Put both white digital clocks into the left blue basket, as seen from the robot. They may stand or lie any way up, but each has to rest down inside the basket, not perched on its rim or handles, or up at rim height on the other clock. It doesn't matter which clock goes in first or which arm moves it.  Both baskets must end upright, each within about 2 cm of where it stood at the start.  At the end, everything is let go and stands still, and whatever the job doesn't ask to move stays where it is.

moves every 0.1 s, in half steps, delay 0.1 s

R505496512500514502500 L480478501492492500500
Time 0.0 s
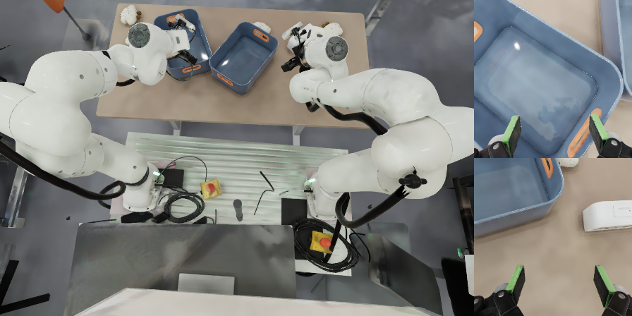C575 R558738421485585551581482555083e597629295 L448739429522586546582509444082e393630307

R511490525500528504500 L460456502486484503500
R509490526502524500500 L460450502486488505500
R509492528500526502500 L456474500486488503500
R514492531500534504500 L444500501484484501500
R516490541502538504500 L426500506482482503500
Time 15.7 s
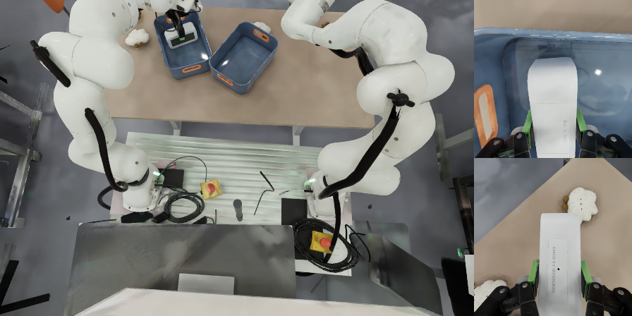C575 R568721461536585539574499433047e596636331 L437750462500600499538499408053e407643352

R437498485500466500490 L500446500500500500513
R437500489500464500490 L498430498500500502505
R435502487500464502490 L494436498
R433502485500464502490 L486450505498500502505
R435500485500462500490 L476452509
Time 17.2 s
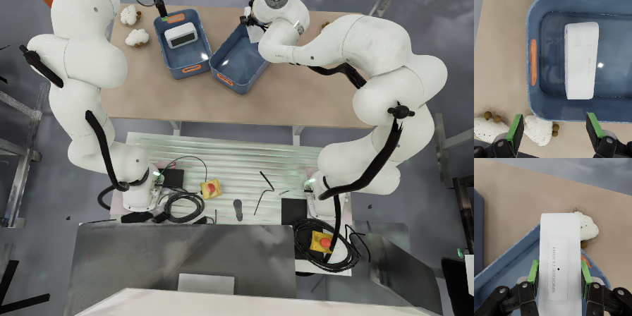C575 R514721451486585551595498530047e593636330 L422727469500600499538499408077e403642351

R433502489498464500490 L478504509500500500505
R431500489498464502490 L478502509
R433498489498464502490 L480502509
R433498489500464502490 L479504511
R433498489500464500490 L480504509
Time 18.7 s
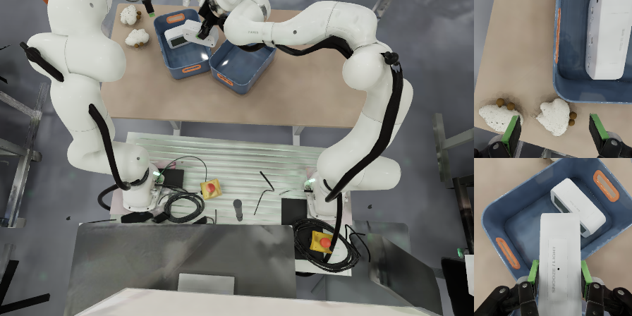C575 R460723441450586513523498597047e588661362 L409729475500600500538500408082e400644356

R435514491498464500490 L490502505
R442526493498466500490 L492502504
R446532495500470500490 L492500502
R462546498500484502490 L494500502
R476554501 L494502502
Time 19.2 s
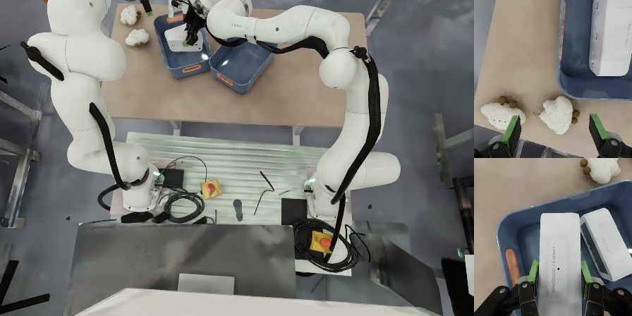C575 R445734438449586498496500600047e577675368 L406729476500600500538500408082e400645357

R492556502 L496502502
R498546500 L496502502
R500534500
R500514502
R498512502
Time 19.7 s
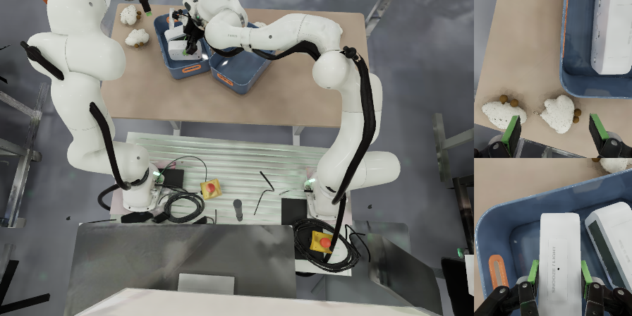C575 R445744438448586498496500600047e575679370 L406729476500600499538500408082e400645357

R498514502
R498520500
R498514502 L498500500
R500508502
R498508502
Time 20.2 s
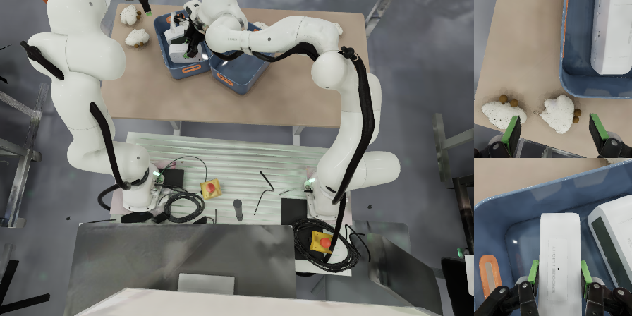C575 R445748438448586498496500600047e575680371 L406729476500600499538499408082e400645357

R498512500
R498512500
R500506500
R500506500
R500506500
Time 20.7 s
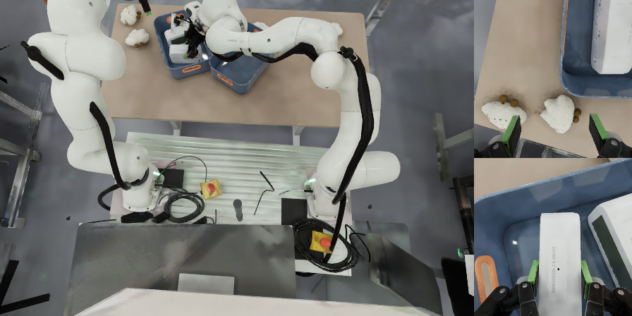C575 R445749438448585498496500600047e575681371 L406729476500600499538499408082e400645357

R500506500
R500506500
R500506500
R500506500
R500506500
R500504500500500500519
R500504500500500500519
R500474500500500500519
R498442500500500500513
R502408500
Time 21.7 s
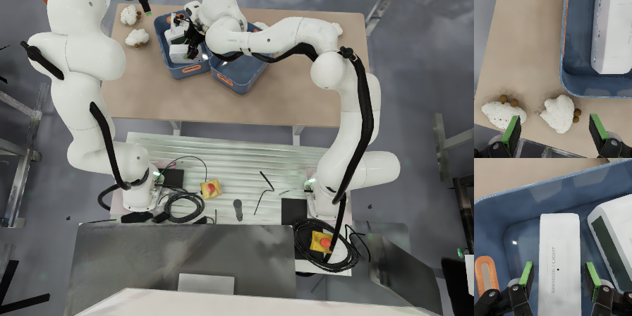C575 R444745438448585499496499600066e575679370 L406729476500600499538499408082e400645357

R502400496
R500400498500500500516
R500400498500498500516
R500440498500498500514
R502484500498500500505
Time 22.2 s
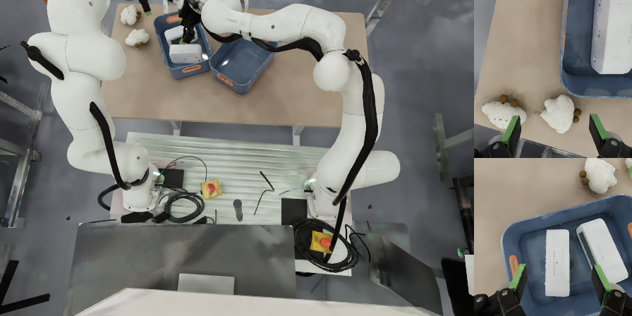C575 R445720438449586499495499600083e573672366 L406729476500600499538499408082e400645357

R500510500
hold
R500492498
R500496498
hold
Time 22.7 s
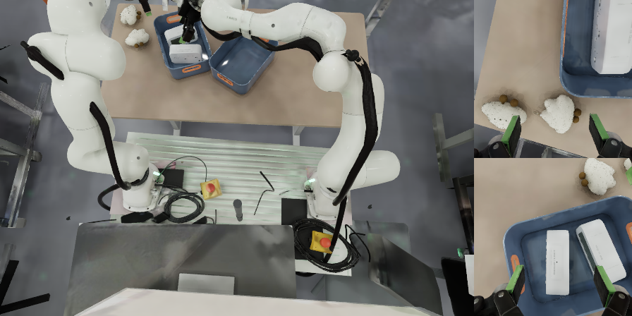C575 R444722438448586498496499600083e573672366 L406729476500600499538499408082e400645357

hold
hold
hold
hold
hold
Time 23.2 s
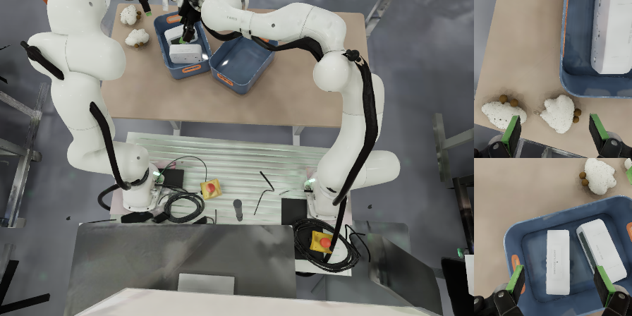C575 R445722438448586498496500600083e573672366 L406729476500600499538499408082e400645357

hold
hold
hold
hold
hold
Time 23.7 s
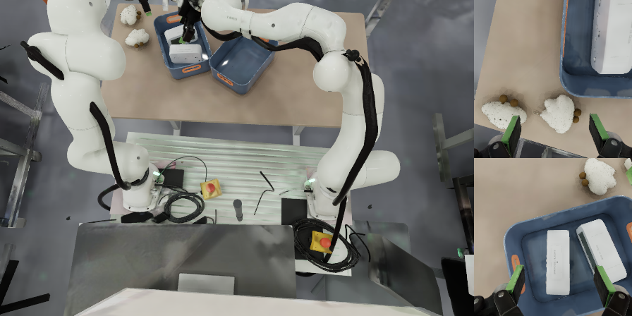C575 R445722438448586498496500600083e573672366 L406729476500600499538499408082e400645357

hold
hold
hold
hold
hold
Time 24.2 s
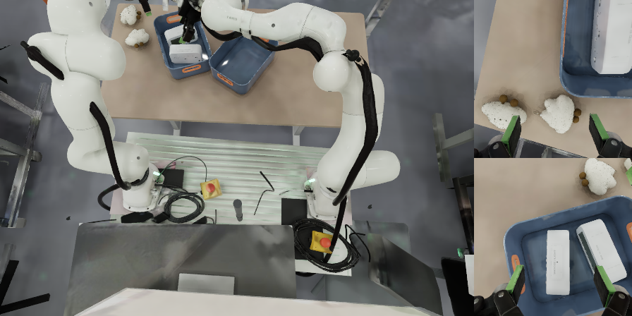C575 R445722438448586498496500600083e573672366 L406729476500600499538499408082e400645357

done
